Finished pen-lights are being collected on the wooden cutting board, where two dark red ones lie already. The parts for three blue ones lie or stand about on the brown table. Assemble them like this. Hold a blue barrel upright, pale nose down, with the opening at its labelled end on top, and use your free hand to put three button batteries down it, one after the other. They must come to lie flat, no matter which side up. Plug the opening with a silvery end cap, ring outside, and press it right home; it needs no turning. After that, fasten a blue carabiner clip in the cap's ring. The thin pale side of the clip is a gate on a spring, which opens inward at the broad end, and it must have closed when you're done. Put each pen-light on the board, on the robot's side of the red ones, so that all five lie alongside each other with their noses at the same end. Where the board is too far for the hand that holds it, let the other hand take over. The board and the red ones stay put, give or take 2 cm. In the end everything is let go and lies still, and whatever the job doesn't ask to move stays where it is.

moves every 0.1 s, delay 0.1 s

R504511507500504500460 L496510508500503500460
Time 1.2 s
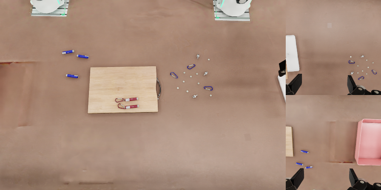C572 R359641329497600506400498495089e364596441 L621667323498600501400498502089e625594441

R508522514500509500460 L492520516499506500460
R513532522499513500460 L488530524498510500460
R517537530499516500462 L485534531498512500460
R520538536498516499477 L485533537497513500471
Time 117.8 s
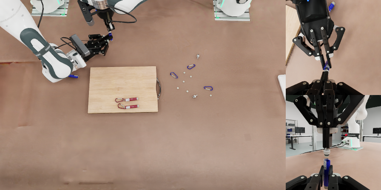C572 R460737407579499562562501421013e372628403 L460725407500600500462500592002e574625424

L503508501
L503508502
L503507502
L502506501
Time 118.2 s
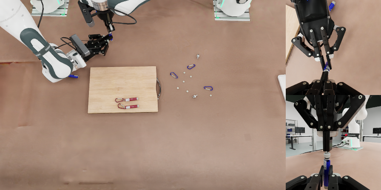C572 R460737407579499562562501421013e372628403 L460726407500600500462500592002e573626424

L501505501
L500503500
L499502500
L499502500
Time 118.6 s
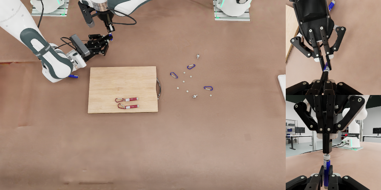C572 R460737407579499562562501421013e372628403 L460727407500600500462500592002e573626424

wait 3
L499502500500500502498
L500503500499500504498
L501505501498500505498
R501499501 L502506502498500507498
R503496502e488500499 L504506503498500508498
R505492503e485499500 L506506504497501508498
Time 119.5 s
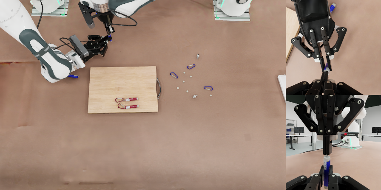C572 R459738407579500561561502421013e372628402 L459729406496600498461500592002e574626423

R506489503 L507505503498501506498
R507485502 L507504503498501504498
R507485502 L507502503
R506485503e488495503 L506502503
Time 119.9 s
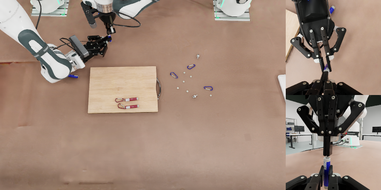C572 R458739407579501561561501421013e370629402 L458730406492600497461500592002e575625423

R506486503e488495503 L506503503
R506486503 L506503503
R506485503 L506503503
R506486503 L506503503
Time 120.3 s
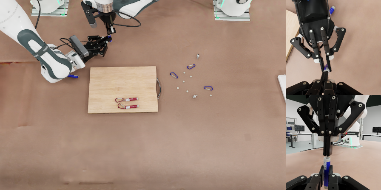C572 R459739407579501562562500421013e369629402 L459730406492600496461500592002e576624423

R506486503 L506503503
R506486503 L506503503
R506487503 L506503503
R506489503 L506503503
R506489503 L506503503500500502525
R506488503e488498501 L506503503500500502525
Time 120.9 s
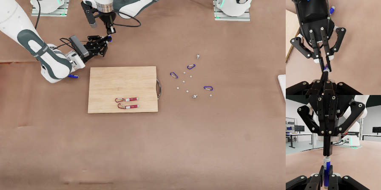C572 R459739407579501562562500421013e369629402 L459730406492600496461500592003e576624423

R506488503e488497501 L506503503500500501524
R502492501 L509502502500500500510
R497499500 L509500500
R494503500 L508498499
